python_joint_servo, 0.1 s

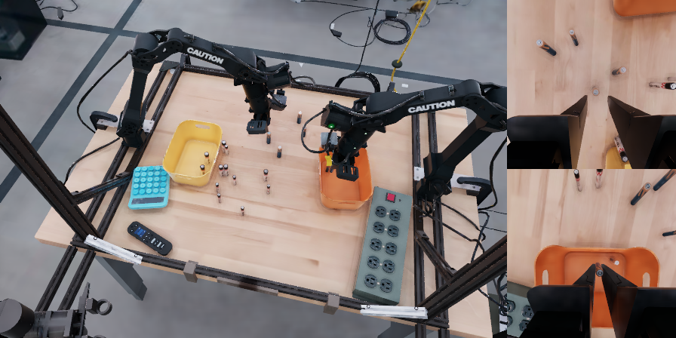R joints 2 82 55 -49 -1 -6, -17 -170 101, -4 27 -96, 99 15 1, 9. L joints 15 112 86 -49 3 11, 96 46 86, 2 -26 -97, -100 -4 -1, 30. Camera -666 -84 993, 54 12 -83, 22 -98 0
right.servo_j([0.039, 1.424, 0.968, -0.849, -0.024, -0.104])
right.gripper.move(0.009)
left.servo_j([0.253, 1.947, 1.494, -0.856, 0.046, 0.197])
left.gripper.move(0.030)

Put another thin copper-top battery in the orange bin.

right.servo_j([0.034, 1.441, 0.915, -0.777, -0.025, -0.104])
right.gripper.move(0.000)
left.servo_j([0.254, 1.966, 1.456, -0.795, 0.043, 0.202])
